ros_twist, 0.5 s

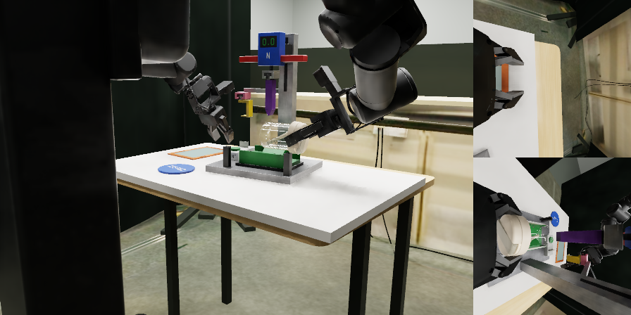R 337 -126 97, -15 85 -50, 98 17 0, 84. L 494 279 38, 51 -2 -86, -2 -100 1, 58. Camera -553 -718 276, 73 65 -21, 67 -75 0

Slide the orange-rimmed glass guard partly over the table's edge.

right_twist: {linear: {x: -0.006, y: 0.032, z: -0.002}, angular: {x: 0.00, y: 0.00, z: 0.00}}
right_gripper: {position: 0.068}
left_twist: {linear: {x: 0.001, y: 0.001, z: 0.000}, angular: {x: 0.00, y: -0.01, z: 0.00}}
left_gripper: {position: 0.060}
